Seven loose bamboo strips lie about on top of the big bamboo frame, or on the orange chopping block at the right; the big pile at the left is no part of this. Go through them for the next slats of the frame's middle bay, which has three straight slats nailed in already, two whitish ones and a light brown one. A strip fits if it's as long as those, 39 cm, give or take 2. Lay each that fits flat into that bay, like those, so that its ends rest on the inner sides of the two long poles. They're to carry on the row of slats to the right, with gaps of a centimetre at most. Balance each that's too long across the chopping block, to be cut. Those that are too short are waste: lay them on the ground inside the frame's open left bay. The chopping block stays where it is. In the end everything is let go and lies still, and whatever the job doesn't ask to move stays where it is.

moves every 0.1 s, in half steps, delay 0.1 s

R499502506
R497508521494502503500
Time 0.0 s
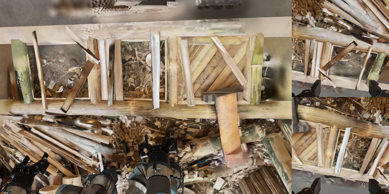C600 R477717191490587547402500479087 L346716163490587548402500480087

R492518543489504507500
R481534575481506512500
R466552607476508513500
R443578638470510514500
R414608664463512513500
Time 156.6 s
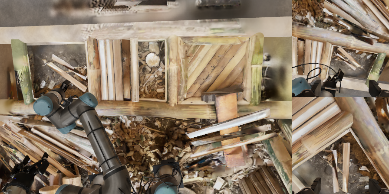C600 R341786228479597515443500418087 L346716163490587548402500480087

hold
hold
hold
hold
hold
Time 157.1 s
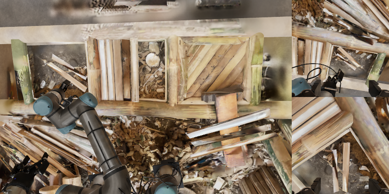C600 R341786228479596515443500418087 L346716163490587548402500480087

hold
hold
hold
hold
hold
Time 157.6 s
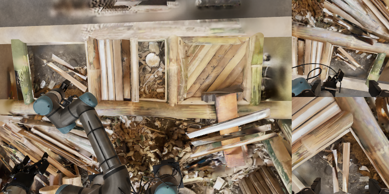C600 R341787228479597515443500418087 L346716163490587548402500480087

done
